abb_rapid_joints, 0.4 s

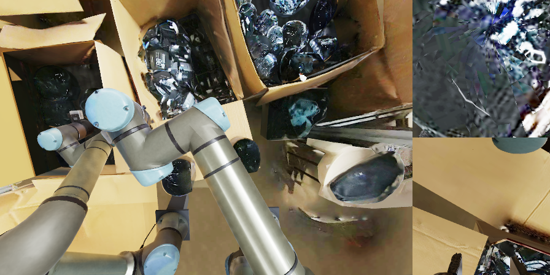R joints 118 -60 78 -107 -79 85, 509 264 492, -11 17 -98, 83 56 0, 45. L joints 118 -40 104 -163 -96 204, 511 613 183, 18 -2 -98, 6 -100 3, 88. Camera 530 49 1089, -13 -1 -99, -3 -100 1
T_ROB_R: MoveAbsJ [118.2,-60.3,77.9,-106.6,-79.0,84.7], vmax, fine, tool0;
T_ROB_R: g_MoveTo 45.3;
T_ROB_L: MoveAbsJ [118.0,-39.8,103.6,-162.9,-95.9,204.5], vmax, fine, tool0;
T_ROB_L: g_MoveTo 87.6;

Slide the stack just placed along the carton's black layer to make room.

T_ROB_R: MoveAbsJ [117.3,-62.9,81.5,-107.9,-79.0,86.9], vmax, fine, tool0;
T_ROB_L: MoveAbsJ [117.9,-39.4,102.7,-162.9,-96.0,203.9], vmax, fine, tool0;
